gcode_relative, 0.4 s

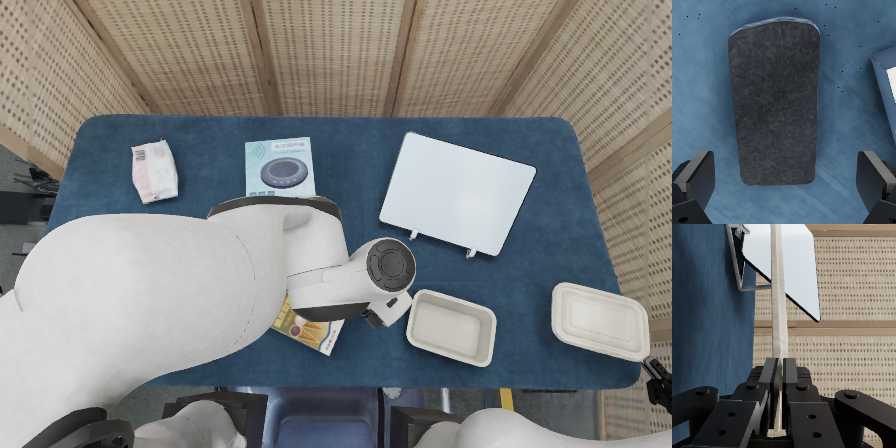R 203 -622 98, 82 58 2, -1 -2 100, 3. L 325 -28 74, 14 13 -98, -73 68 -2, 74. Camera 145 -5 847, 38 2 -93, 8 -100 1

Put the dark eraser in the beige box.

T1 G91 G1 X0.0 Y0.0 Z0.0 A0.0 B0.0 C0.0 S0.1
T2 G91 G1 X-0.2 Y-0.2 Z-19.2 A0.0 B0.1 C0.1 S73.5
